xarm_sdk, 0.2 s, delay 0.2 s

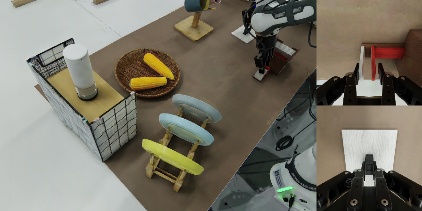R 559 -148 29, -1 0 -100, 100 -6 -1, 16. L 346 101 60, -41 0 -91, -1 -100 0, 39. Camera 246 960 732, 35 -45 -82, -72 -69 7
right.set_servo_cartesian([558.9, -147.6, 29.2, -179.5, 0.0, 86.4])
right.set_gripper_position(157)
left.set_servo_cartesian([345.9, 100.9, 59.9, 179.7, 24.3, -0.6])
left.set_gripper_position(378)

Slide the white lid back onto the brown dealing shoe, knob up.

right.set_servo_cartesian([563.5, -145.4, 25.2, -179.6, 0.0, 85.9])
right.set_gripper_position(1)
left.set_servo_cartesian([345.9, 100.9, 59.9, 179.6, 24.2, -0.7])
left.set_gripper_position(374)
